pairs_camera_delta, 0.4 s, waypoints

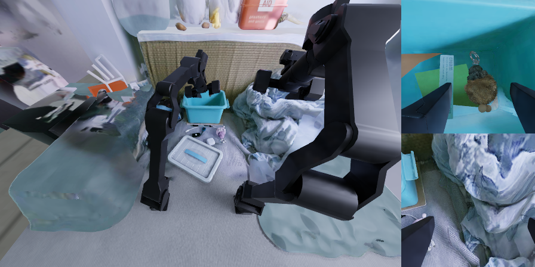R 273 -143 412, 16 6 99, 95 26 -17, 80. L 27 -220 656, 28 16 95, 96 -7 -27, 49. Camera 554, 0 -63 -78

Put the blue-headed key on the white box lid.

R: position x=+27 y=+4 z=-17 rotation rx=-4.5 ry=+2.3 rz=+3.8 grip=-1 | L: position x=-10 y=+74 z=-66 rotation rx=+2.5 ry=-3.4 rz=+8.4 grip=-4
